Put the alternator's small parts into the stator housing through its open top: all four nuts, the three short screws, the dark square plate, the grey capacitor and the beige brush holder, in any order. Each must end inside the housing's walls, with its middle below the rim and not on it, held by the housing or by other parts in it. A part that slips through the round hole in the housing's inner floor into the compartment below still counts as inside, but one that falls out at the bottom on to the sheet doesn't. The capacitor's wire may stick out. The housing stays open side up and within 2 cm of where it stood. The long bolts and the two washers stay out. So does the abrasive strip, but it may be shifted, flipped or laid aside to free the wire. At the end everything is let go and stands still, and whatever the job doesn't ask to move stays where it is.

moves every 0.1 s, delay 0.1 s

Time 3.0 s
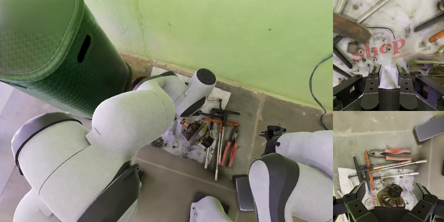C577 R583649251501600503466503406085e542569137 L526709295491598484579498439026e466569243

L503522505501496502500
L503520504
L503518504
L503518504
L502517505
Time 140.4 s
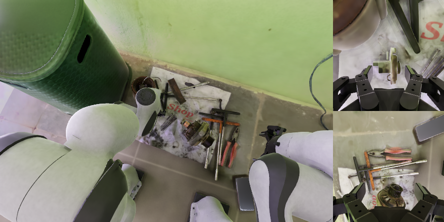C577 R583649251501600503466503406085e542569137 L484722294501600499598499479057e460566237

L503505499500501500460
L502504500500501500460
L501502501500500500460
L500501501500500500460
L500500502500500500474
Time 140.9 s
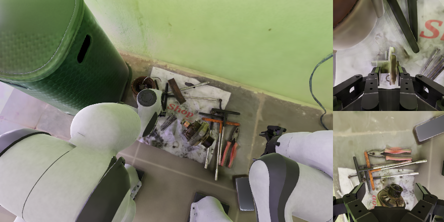C577 R583649251501600503466503406085e542569137 L484723293501600499598499478027e461566239

L499500501500500500473
L499495502500500500473
L499490501
L499480501
L499469501
L498461499
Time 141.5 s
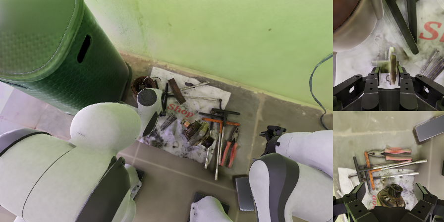C577 R583649251501600503466503406085e542569137 L485723294501600500598499478027e461566238

L497454498
L496460497
L494470495
L492481494
L490488492
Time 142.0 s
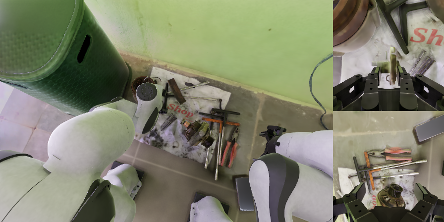C577 R583649251501600503466503406085e542569137 L487713295502600500598498478027e456563230

L489491492
L489491492
L492490494
L495490496
L499492498
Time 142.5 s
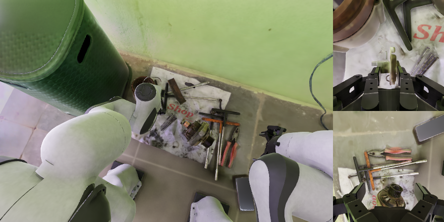C577 R583649251501600503466503406085e542569137 L484712294501600499598499478027e455562228

L500495499
hold
hold
L501503501
L501503501
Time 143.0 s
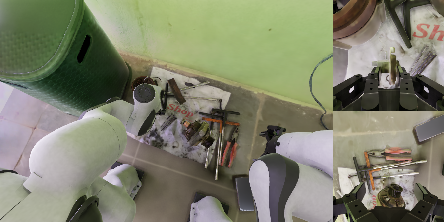C577 R583649251501600503466503406085e542569137 L484710293501600500598499478027e453561224

L501503502
L501503502
L501503502
L501503501
L501503502
L501503502
L501491503498501501490
L500478504497501501490
L498458512495503501490
L496441519495504501490
L492432531494505500490
L487430539494506500490
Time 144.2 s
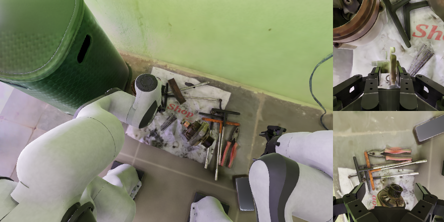C577 R583649251501600503466503406085e542569137 L484702296498600493597501477027e451561222

L484444544495507500490
L483459545495507500490
L484473543495506500490
L486490544494506501490
L487502547493506501490
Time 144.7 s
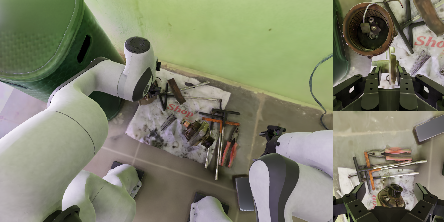C577 R583649251501600503466503406085e542569137 L478683311497599488596500474027e449561221

L489509544493506501490
L493522538492506501490
L496532530492506501490
L500533519494506500490
L503530511495505498490
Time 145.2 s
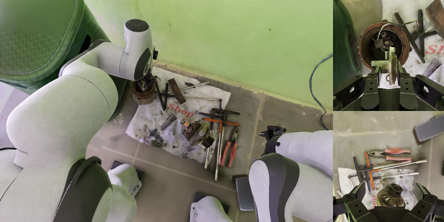C577 R583649251501600503466503406085e542569137 L473689324492598481595502470027e454564235

L504523507497504497490
L506518506499503496490
L506516505500503495490
L506516504500502495490
L507512504501502495490
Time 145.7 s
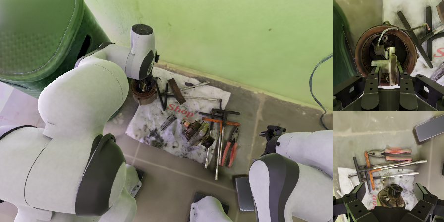C577 R583649251501600503466503406085e542569137 L472698325489597477595504468027e458568244

L507511504501502494490
L507511503501502494490
L507510502500502494490
L507508502500501494490
L508508502500501494490
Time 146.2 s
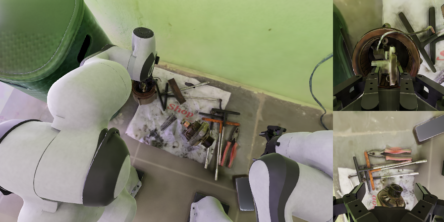C577 R583649251501600503466503406085e542569137 L472702326488597477594504467027e459569246

L508509502501501494490
L508511501500501494490
L508511500500501494490
L508510499499501494490
L508509498499501494490
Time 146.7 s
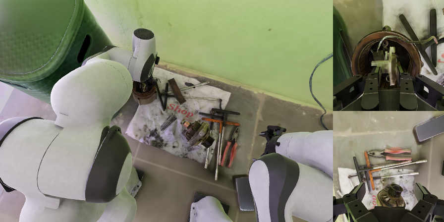C577 R583649251501600503466503406085e542569137 L472703327488597479594504467027e460570247

L507508498499501494514
L508508498499501494506
L508507498499501494506
L507506498499501495500
L506503499500501496500
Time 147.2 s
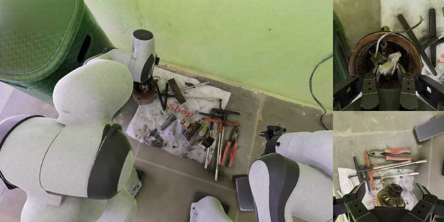C577 R583649251501600503466503406085e542569137 L472705326490597478594502466033e460570248

L505499500
L503497500
L502496500
L501496499
L501496499
